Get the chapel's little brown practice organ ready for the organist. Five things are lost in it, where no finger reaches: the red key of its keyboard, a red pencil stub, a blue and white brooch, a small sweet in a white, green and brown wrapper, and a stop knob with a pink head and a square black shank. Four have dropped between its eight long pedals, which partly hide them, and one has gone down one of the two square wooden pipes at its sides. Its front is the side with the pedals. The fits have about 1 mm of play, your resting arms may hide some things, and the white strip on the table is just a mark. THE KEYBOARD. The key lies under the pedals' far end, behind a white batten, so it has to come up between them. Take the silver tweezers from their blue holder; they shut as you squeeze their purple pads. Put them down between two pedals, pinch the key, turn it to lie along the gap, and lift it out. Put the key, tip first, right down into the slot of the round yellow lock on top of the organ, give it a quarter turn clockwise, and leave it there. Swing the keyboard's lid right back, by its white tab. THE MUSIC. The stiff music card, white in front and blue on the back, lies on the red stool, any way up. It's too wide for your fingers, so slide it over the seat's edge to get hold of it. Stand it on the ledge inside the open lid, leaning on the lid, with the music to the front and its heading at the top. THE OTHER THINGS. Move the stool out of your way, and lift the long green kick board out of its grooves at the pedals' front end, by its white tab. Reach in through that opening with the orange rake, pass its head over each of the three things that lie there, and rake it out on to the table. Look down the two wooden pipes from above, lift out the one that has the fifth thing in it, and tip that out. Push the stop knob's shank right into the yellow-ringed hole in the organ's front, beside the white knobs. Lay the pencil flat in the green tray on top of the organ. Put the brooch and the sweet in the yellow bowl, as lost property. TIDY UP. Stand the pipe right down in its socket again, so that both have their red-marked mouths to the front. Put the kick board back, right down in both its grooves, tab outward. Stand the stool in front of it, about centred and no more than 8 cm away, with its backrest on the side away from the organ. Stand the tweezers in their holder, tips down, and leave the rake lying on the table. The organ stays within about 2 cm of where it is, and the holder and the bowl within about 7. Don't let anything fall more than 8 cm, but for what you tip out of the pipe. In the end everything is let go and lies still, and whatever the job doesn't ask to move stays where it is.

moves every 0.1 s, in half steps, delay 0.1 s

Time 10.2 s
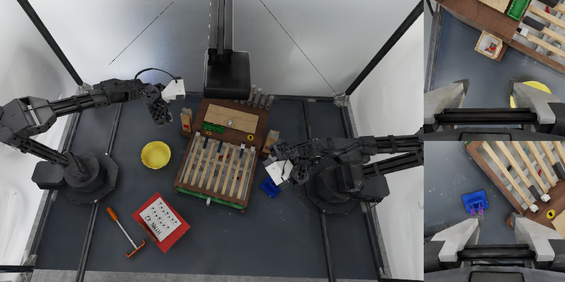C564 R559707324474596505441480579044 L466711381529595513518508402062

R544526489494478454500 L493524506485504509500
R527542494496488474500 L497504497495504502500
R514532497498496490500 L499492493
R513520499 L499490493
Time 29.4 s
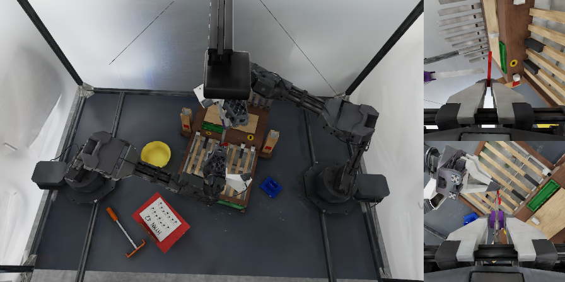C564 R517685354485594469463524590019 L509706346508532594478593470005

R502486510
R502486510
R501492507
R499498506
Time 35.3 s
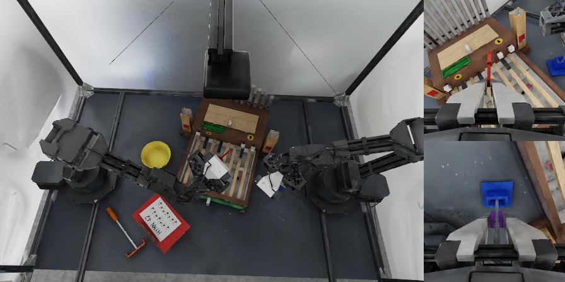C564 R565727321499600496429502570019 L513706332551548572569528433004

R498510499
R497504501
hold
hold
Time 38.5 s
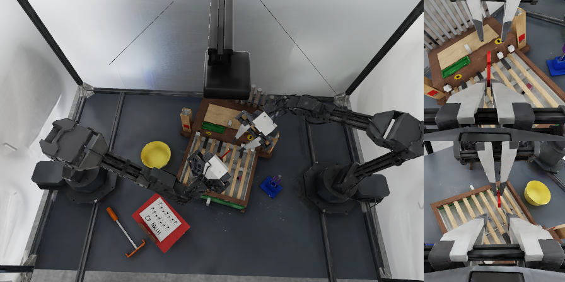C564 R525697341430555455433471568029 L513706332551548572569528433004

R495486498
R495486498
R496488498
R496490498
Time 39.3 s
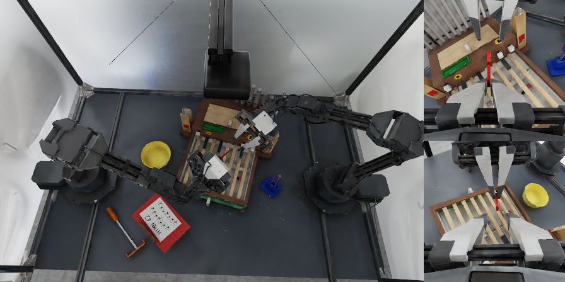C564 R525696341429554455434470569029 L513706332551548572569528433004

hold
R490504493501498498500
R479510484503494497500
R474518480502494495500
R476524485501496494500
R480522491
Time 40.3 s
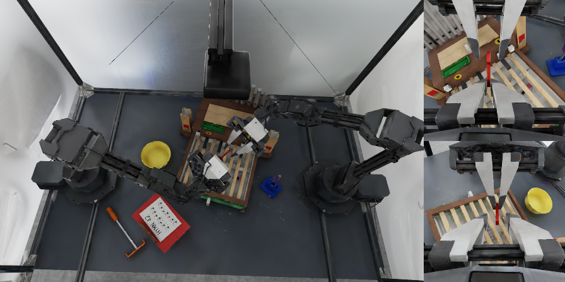C564 R519698336431556453431469565029 L513706332551548572569528433004

R499508502
R499506502499502497472
R499506502499502497472
R499506502499500497486
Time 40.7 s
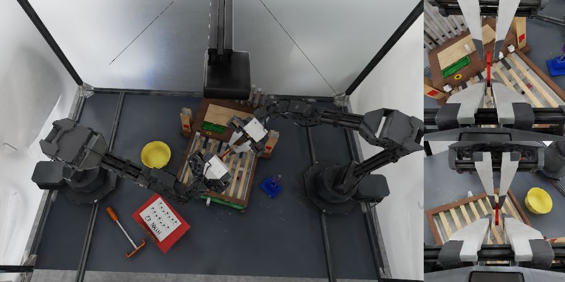C564 R519699336431556453431469565010 L513706332551548572569528433005

R500506500
R500504500
hold
L502500501500502500516
L502500501500502500516
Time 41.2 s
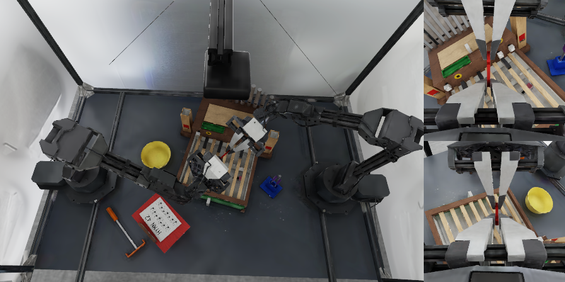C564 R518699336432556453431470566005 L513706332551548572569528433006

L500500500500500500512
hold
hold
hold
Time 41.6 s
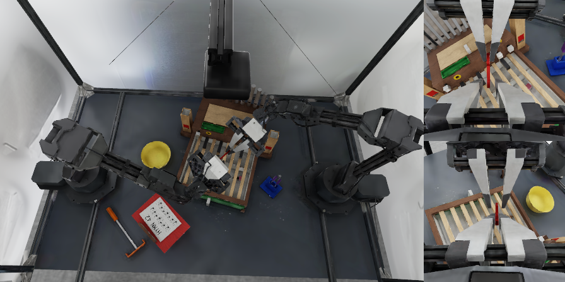C564 R519700336432557453430470565005 L513706332551548571568528432019

hold
L494496493
L490492489
L488490484
L492492483
L491496485
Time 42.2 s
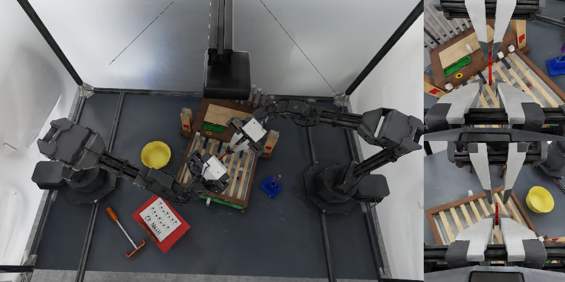C564 R518699336432556453430470565005 L512704331551548572569527433019

L491496485
L491494485
L489494484
L492496488
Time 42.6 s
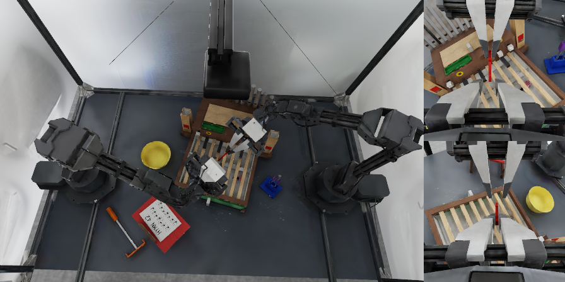C564 R518699336432556453430470566005 L511703329551548572569527433019

L497498492
L498500495
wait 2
L481498483499508506500
L463496471496516514500
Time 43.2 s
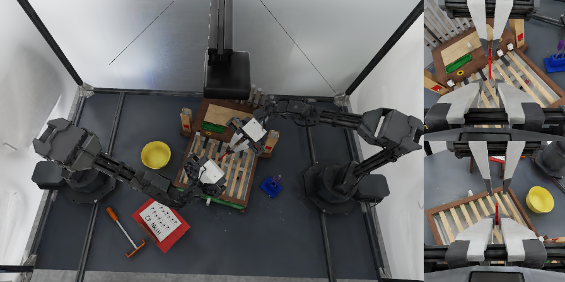C564 R518699336432556453430470566005 L509702328551548572569528433019

R513504515508496491497 L437504464492534527500
R526506526520492480497 L419520466489548539500
R543508552534486467497 L408530471487554545507
R553512569544480460497 L405536472488556547507
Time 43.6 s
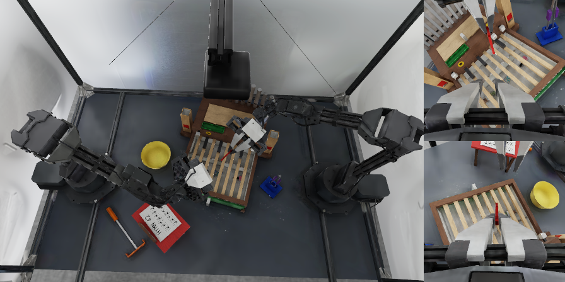C564 R521701338439565454426473561005 L498703322555560558546536419021

R561512581551478454497 L404536469485556548507
R563514580551478453497 L404538471485554548500
R565520581552478451497 L404538471485554548505
R563520580550478450497 L405540473485552548500
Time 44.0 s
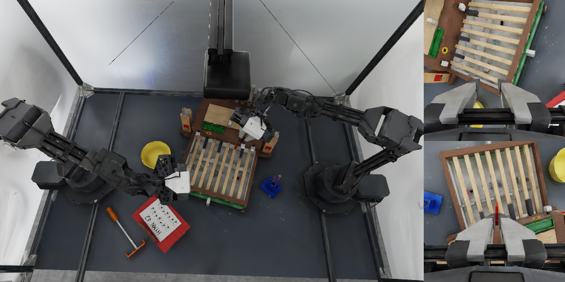C564 R532702350464589470413480544005 L480707317551579534501539408029

R559522574548478451497 L404540475485550550500
R556524572547478453497 L403540473485550550500
R537538551533484469497 L402540474486550553506
R518552530518490484497 L401538472486550553506
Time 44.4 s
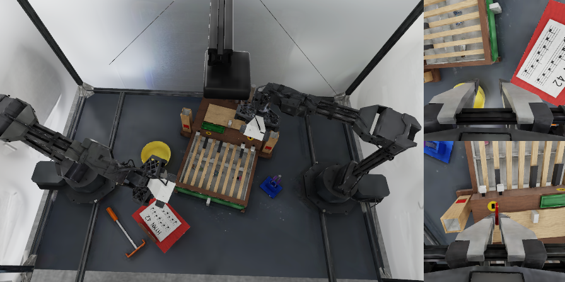C564 R542706361493600493405495530005 L463712312533594513458527413033

R510542513508496492497 L405538473486548551506
R506528507502498495497 L407538472487546549500
R505516502501498494497 L450544469490528533500
R506512501 L494548464494510519500
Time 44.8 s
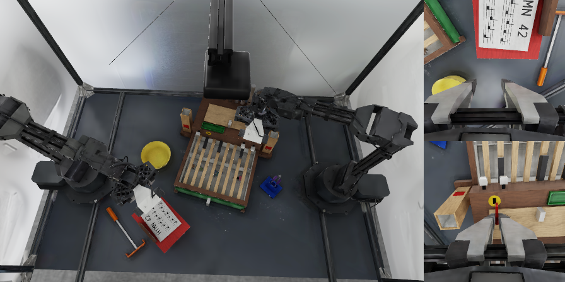C564 R543710364496600498404497528005 L448716309510599502430508429039

R505510502 L509540474498502510500
R504510502 L505526483499500508500
R504510502 L505514489
R503506499 L503512493
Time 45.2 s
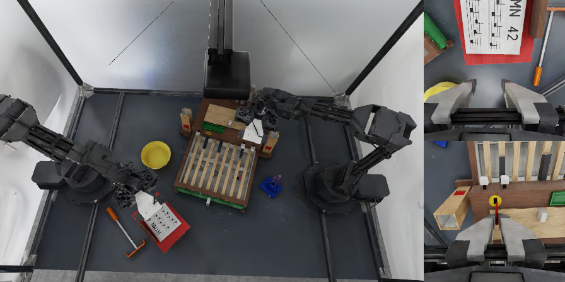C564 R543712364498600498404498528005 L447721305503600499426502433039

L503510493
L505510493
L505506493
L507502494
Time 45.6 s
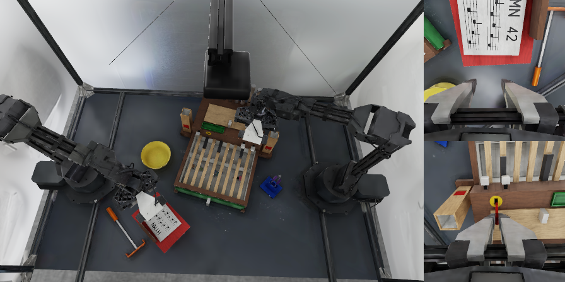C564 R544712364498600499404499527005 L447722305501600499426500433039

L503500497
hold
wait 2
R501502498 L506508492
R501502494 L508516486500502500500
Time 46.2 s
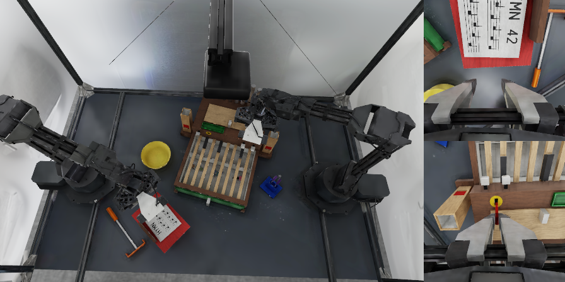C564 R544712364499600498404499527005 L447722304501600499426500432039

R499502493 L507518484
R500500496 L506516485
L507514488
L507512490
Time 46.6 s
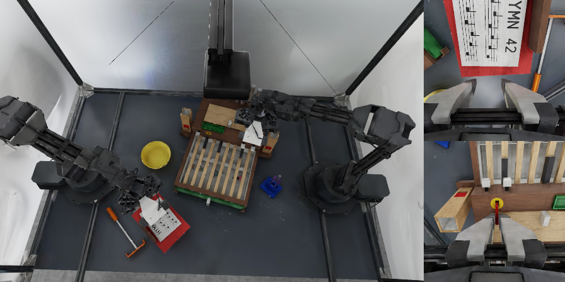C564 R544713363499600498404500527005 L449725302501600499426500433039

L504510491
L505510493
L506510492
L505508493
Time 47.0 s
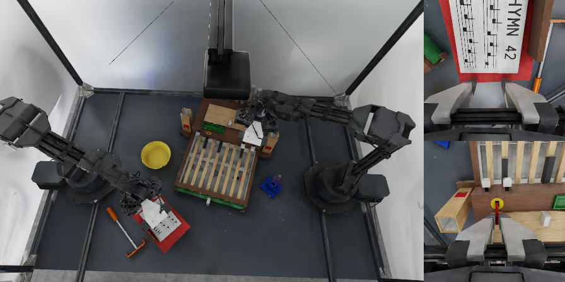C564 R544713363499600498404500527005 L450727300501600499426500433039

L502504496
hold
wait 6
L508500491500502500500
L518500479
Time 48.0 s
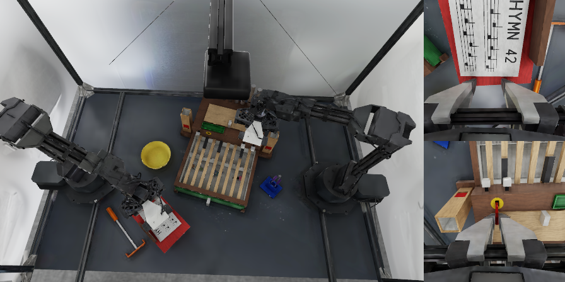C564 R544713363499600498404499527005 L451728300501600499426500433040

L529500469500504500500
L535500465
R499502502499500497497 L538500462500504500500
R499508502 L542500464
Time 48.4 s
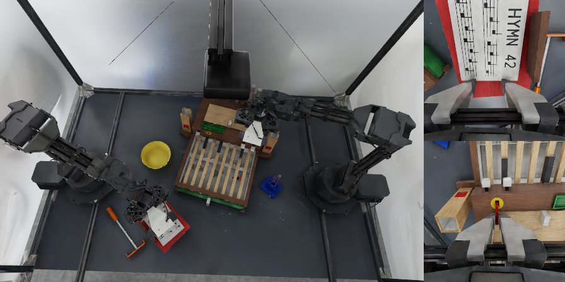C564 R544713363499600498404499527005 L456727294501600499424500435040

R497510503 L539500465500504500500
R495514502 L539500467
R497514503499488497497 L524500480
R497516503497478497497 L511498490
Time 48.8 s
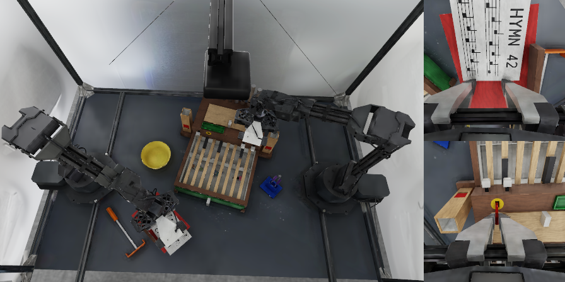C564 R544713363499600498404500527005 L463728289501600499423500436040

R497514501497502497497 L501484498
R499514502500532496497 L497468503
R498512504500520496497 L498456505
R497512501499492497497 L498448505
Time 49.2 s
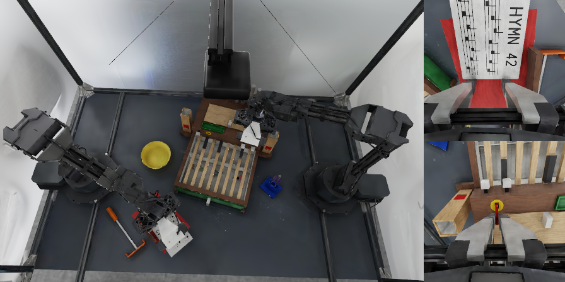C564 R543715363500600497405501531005 L463726288500600500423500436040

R497508501499486497497 L500458504
R497506503499492497497 L501472503
R499506502 L504482502
R499506502 L503484503
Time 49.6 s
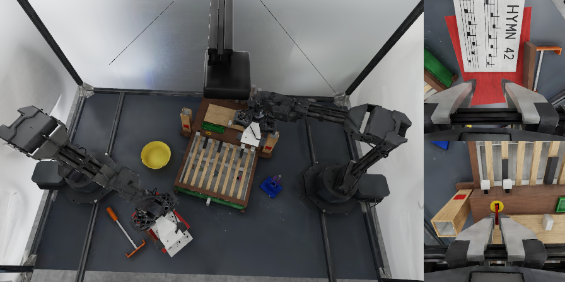C564 R543716363501600497404502528005 L462722288499600500423500436040

R497504501 L503484503
R497504501 L504484502
R499504502 L504488502
L502492501
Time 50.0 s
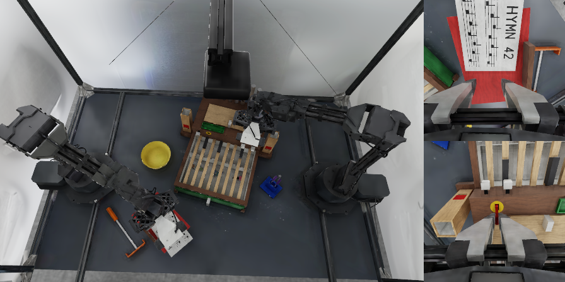C564 R543716363502600497404503527005 L462721288500600499423500436040

hold
hold
hold
hold
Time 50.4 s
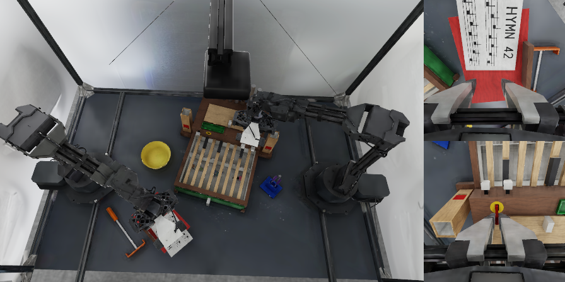C564 R543716363502600497404503527005 L462720288501600499423500436040

hold
R499506502
R500514500
R500512500499526502497
R504512500500552500497
R504510500500580500497
R504508500499596502497
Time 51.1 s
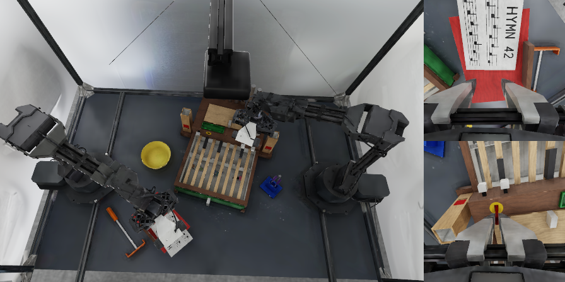C564 R543717363502600497411503546005 L462720288501600499423500436040

R505508498499604502497
R506508496499604502497
R504508495499604502497
R506510496499604502497
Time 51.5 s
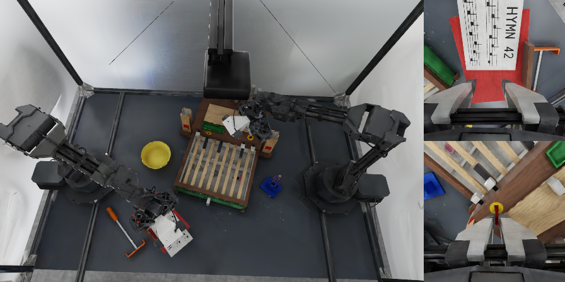C564 R543717363499600497457502590005 L462720288501600499423500436040

R506508496499606502497
R506508496499606502497
R504510495499588502497
R504508495499572502497
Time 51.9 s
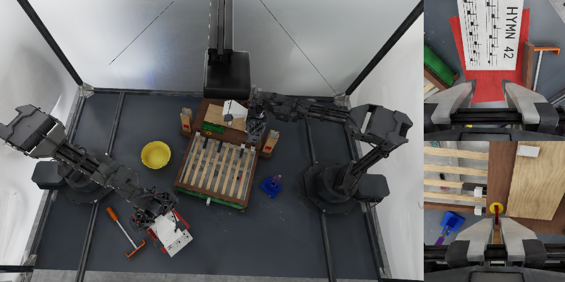C564 R544717363497600498522502598005 L462720288501600499423500436040

R504508495500540500497
R506510496498518499497
R506508496498508499497
R505508498
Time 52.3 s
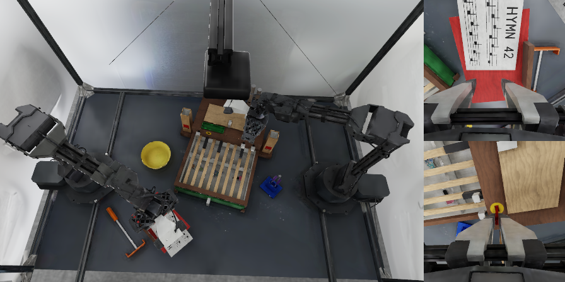C564 R544717363496600499542502591005 L462720288501600499423500436040

R505508498498506499497
R505508498
R505508498
R505508498
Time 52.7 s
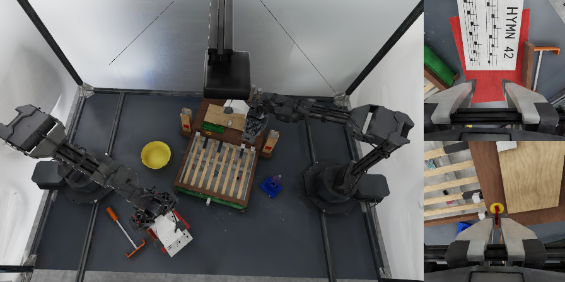C564 R544717363496600500543502590005 L462720288501600499423500436040

R505508498
R505508498
R505508498
R505508498
R505508498
R505508498498502499527 L501500492508520501500
R505508498498502499527 L503498484516540503500
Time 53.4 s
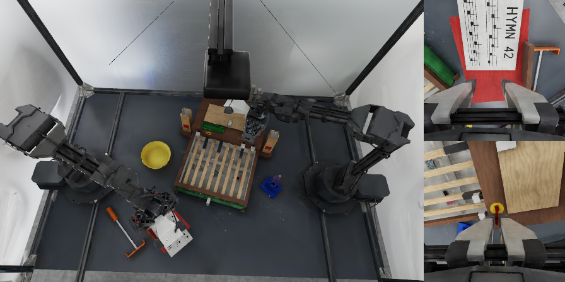C564 R544717363496600500544502590008 L463720288501600499422501437040

R505506498498502499519 L501498472524560504500
R500500500 L500496465530570507500
L499498462532574507500
L501496463532572507500
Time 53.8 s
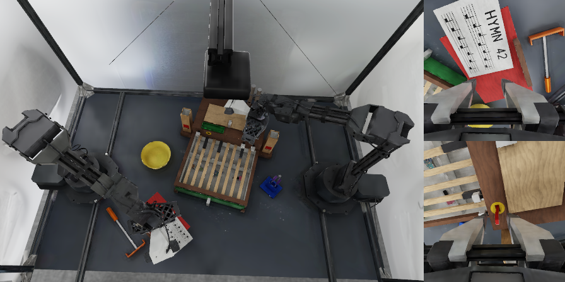C564 R544718363497600499545503589030 L464719285501599512406505468040

L503498464534572506500
L503496464534572506500
R499474502 L502496461537572510500
R500452500 L503496464539570511500
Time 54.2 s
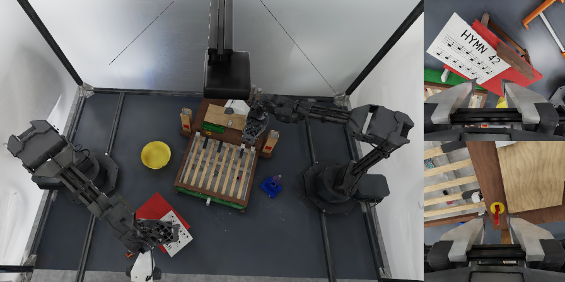C564 R545718363497600498545503589030 L465717279507595530401503513040

R490436507507508503500 L503496462541568511500
R481432509514518508500 L503496462544566510500
R470456513523538512500 L503496462547564512495
R459480513530552515500 L502496460548564515495
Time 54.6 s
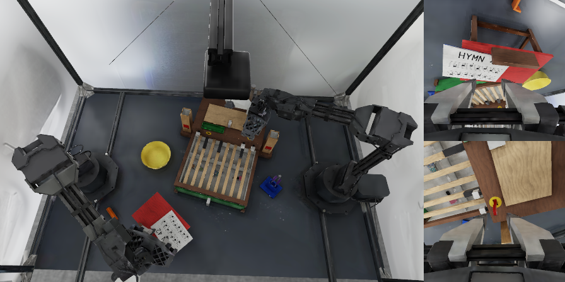C564 R544711364497600502554500584030 L466717272516587547415488551039

R451496513536556518500 L503500462552560516500
R452502516538558517500 L504500460554558517500
R457512514538558512500 L502504461557554519500
R459518513537558510500 L502506461560552518500
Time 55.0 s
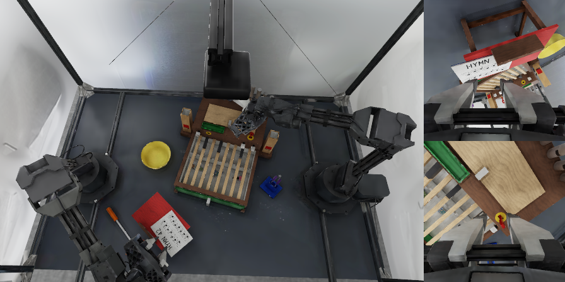C564 R537710367493597524583492555030 L468717266528573563441462571036

R459516515536556512500 L503510462562546518500
R456512516536556512500 L503512464565542520500
R453506519538556512500 L502514466569536522500
R453504517538558512500 L499520467571534522500
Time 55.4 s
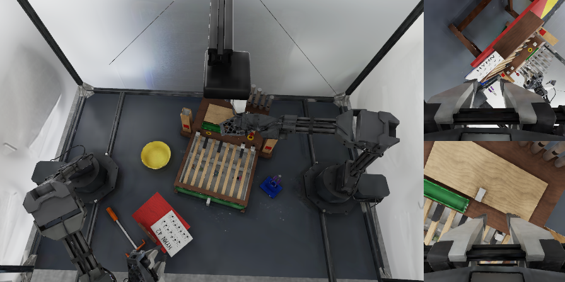C564 R531715369502590544598490515030 L469719260539551576468430564036

R455506517538558512500 L500522470571528522495
R456508520536558512500 L499524471574524521495
R475518528525536507500 L499524471574522520500
R488526536516516503500 L498526471576522520500
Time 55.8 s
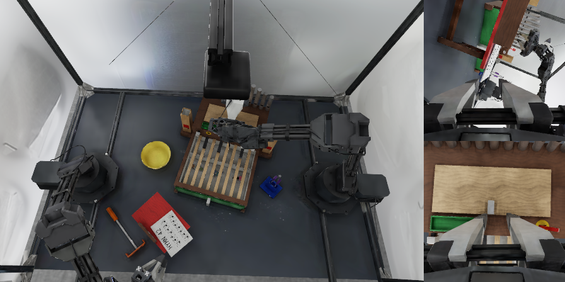C564 R525719372516580558597497477030 L470724255547523585489406531031

R494514528510504502500 L508516491554508515500
R496500518506502501500 L519506513535494509500
R500496515 L514498517518492504500
R500496515 L511496516510494502500
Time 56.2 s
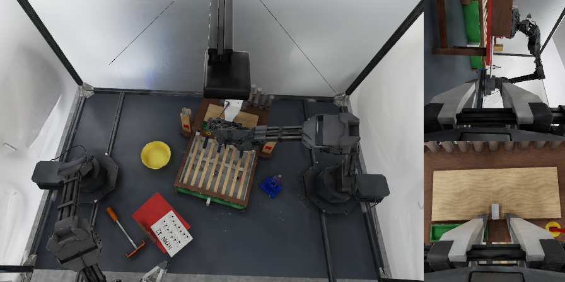C564 R524722374518578560596499472030 L472728253550503587500400503031

R501496513 L502494505
R501496513 L496494500
R499496513 L496494500
R501496513 L495494498
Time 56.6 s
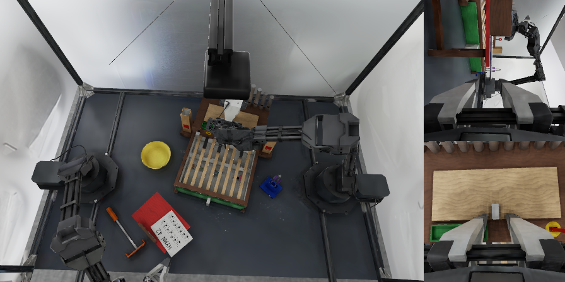C564 R524722374518578560596499472030 L474728255548502588500400502031

R500496515 L496496500
R501496513 L498496499
R500496515
R501498513
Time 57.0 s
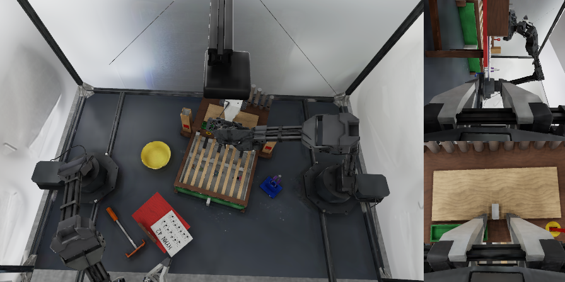C564 R524722374518578560596499472030 L474727255548501588500400501031

R500496515
R500496515
R501496513
R501498513
R500496515
R503498514
R501498513
R502496525505500502500 L508500517500490500500
R503494534507498503500 L517500531500482500500
R505494533508500501500 L524502539498484499500
R509494530506502501500 L529504543498488499500
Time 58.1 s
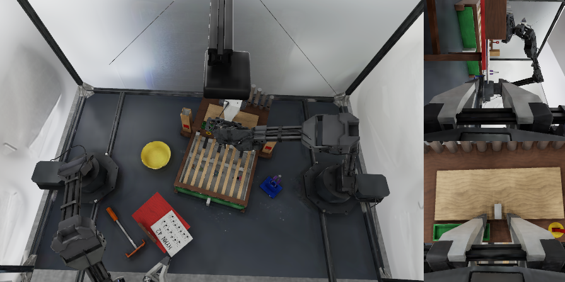C564 R523722374517578561596500474031 L474727257545500589500400499031

R511494529506502501469 L520504529498492499500
R511494529505502498469 L511502516
R511494529505502498483 L505498504
R509490528506500501492 L505498504
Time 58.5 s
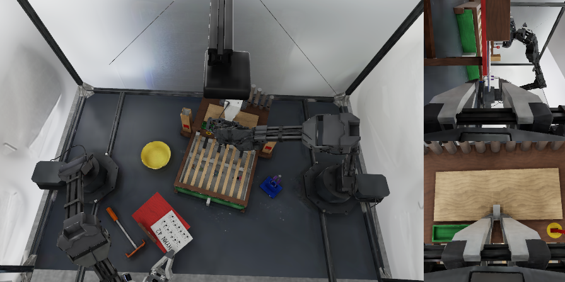C564 R524722374517578561596500473010 L476728261541499591501400499031

R508492526506502501492 L505498504
R508492526506500501492 L505498504
R508492526 L505498504496498498469
R508492526 L505498504498500499469
R508492526 L503496503498500499483
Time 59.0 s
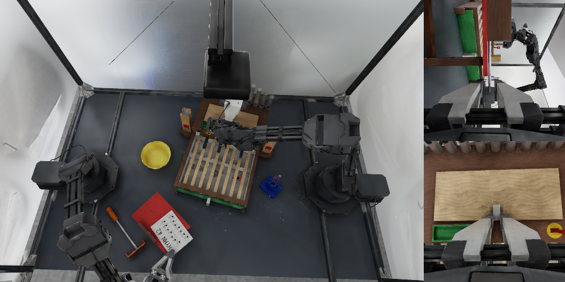C564 R524722374517578561596500473010 L476728261541500591501400500010

R508492526
R508492526
R508492526
R508492526
R508492526
R508492526
R508492526
R508492526
R508492526
R508492526
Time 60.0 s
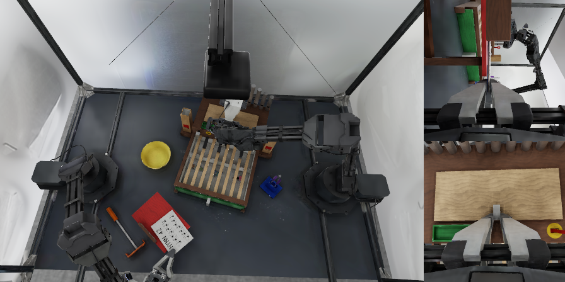C564 R524722374517578561596500473010 L477728261541501591500400500002

R508492526
R508492526
R508492526
R508492526
R508492526
R508492526
R508492526
R508492526
R508492526
R508492526
R511470531497502501492
R511448535489502504492
R516432548484502506492 L498478499
R519416561483504508492 L500456500
R522414575485504509492 L499436513481494494498
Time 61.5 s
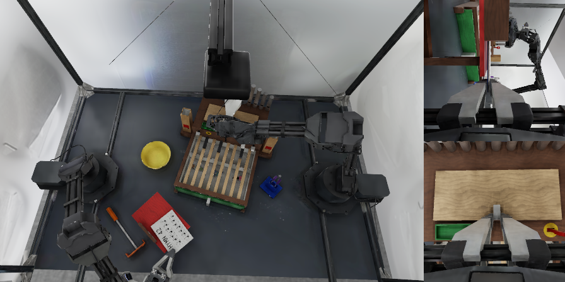C564 R524719375515584552597498475010 L477726261541501591500400501003

R525412587491506511491 L499430528463488490498
R525424583500506509517 L499430541443482486498
R525438578509508508517 L501432548434478482498
R520452563512508507513 L500448544441480485498
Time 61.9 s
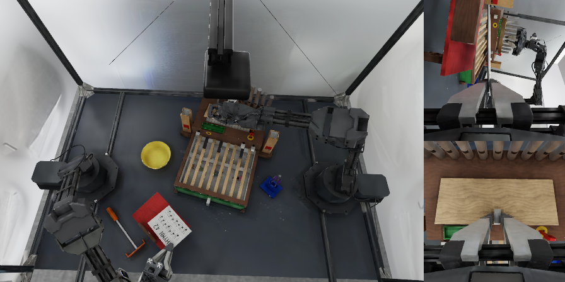C564 R526712381514589542597497475019 L476713266535521592491404525002

R502466521508502506500 L499464532455482489498
R491468500507496505500 L498474525463484490498
R492470499507496505500 L498474523465486489498
R494476499505498504500 L500476524465484489498
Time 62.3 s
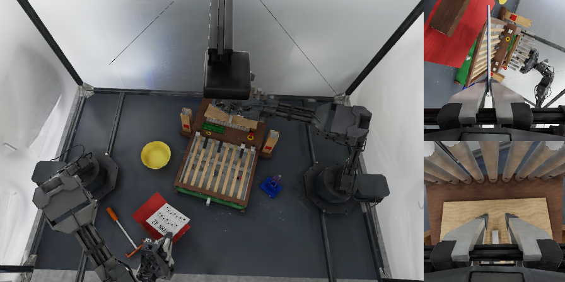C564 R528710387514588544596499471026 L476705272527544586479416550002

R497486501 L500478526465482489498
R496470489 L500480526467480490498
R494450478 L500480526468482488498
R485446450504498500500 L501484527468480488498
